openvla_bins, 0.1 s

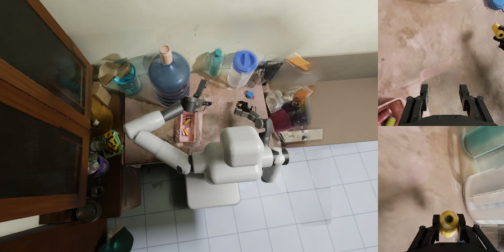R 356 -158 1429, -40 -57 72, 29 -82 -49, 23. L 114 -157 1294, 42 -16 90, 88 32 -35, 42. Camera 1419, 0 -29 -96

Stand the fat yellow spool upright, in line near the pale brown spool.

133 135 132 110 108 146 44 128 128 128 128 128 128 154
